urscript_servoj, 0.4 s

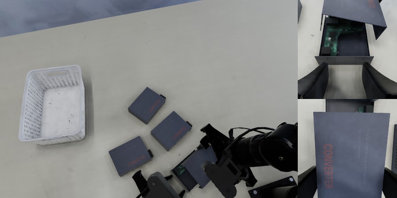R joints 35 69 -19 18 31 -98, 147 -167 54, 17 23 -96, 87 41 26, 74. L joints -82 109 -26 -18 -44 3, 108 -57 20, 34 -74 -58, -91 -42 0, 40. Camera 66 21 620, 45 -12 -88, -25 -97 0
servoj([0.6025, 1.2085, -0.3397, 0.3193, 0.5365, -1.7018]) # right
rq_move(67) # right
servoj([-1.4288, 1.8994, -0.4473, -0.3199, -0.7658, 0.0593]) # left
rq_move(152) # left

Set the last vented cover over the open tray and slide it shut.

servoj([0.6348, 1.2927, -0.3087, 0.3816, 0.4215, -1.7407]) # right
rq_move(97) # right
